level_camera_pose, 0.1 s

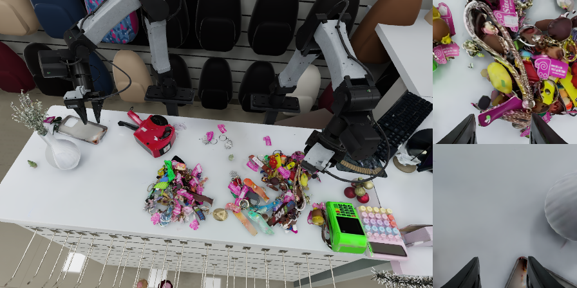R -387 618 517, 11 77 -63, -98 -1 -18, 37. L 316 615 363, -10 99 -14, -79 1 61, 42. Camera 748, 3 82 57, 100 -4 0
R403655379511577437402499482037 L579654341490599486421501561042

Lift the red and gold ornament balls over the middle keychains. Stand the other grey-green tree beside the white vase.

R423655380512586450402501480038 L597651337495600492424501565047
